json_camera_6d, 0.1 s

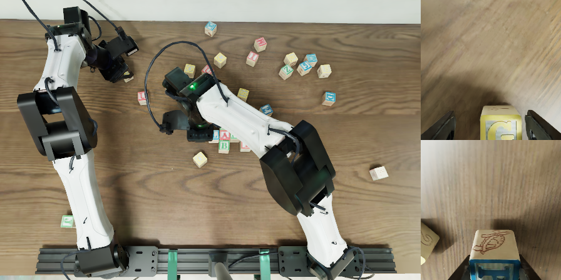R -32 -23 788, -4 29 96, -3 -96 29, 30. L -264 -224 865, 37 2 93, 57 79 -24, 53. Camera 787, 2 -32 -95
{"right": {"position": [-0.032, -0.023, 0.788], "rotation": [-0.999, 0.011, -0.050, -0.025, -0.957, 0.287], "gripper": 0.030}, "left": {"position": [-0.264, -0.224, 0.865], "rotation": [0.736, -0.617, -0.280, 0.569, 0.787, -0.237], "gripper": 0.053}}

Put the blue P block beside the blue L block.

{"right": {"position": [-0.019, -0.015, 0.803], "rotation": [-1.000, 0.006, -0.014, -0.010, -0.947, 0.321], "gripper": 0.019}, "left": {"position": [-0.262, -0.215, 0.870], "rotation": [0.735, -0.625, -0.263, 0.570, 0.780, -0.259], "gripper": 0.054}}
